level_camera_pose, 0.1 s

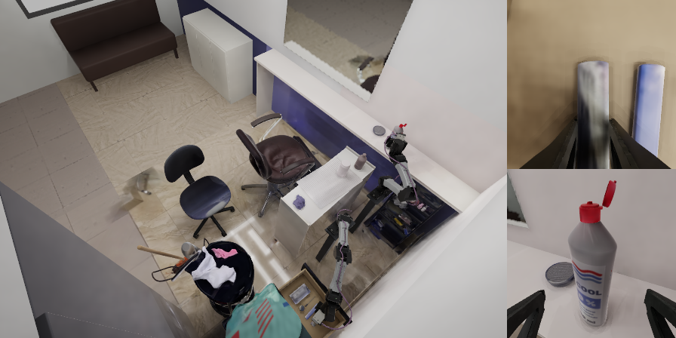R 1047 1526 1335, 45 15 88, 89 1 -45, 88. L 408 1956 226, -30 90 -32, -73 1 68, 26. Camera 2139, 0 82 57, 100 0 0
R762881584545515588589501455088 L602989307470590468427501568026

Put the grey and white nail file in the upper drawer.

R762881584545515588589501455089 L600989306467589467428500570000
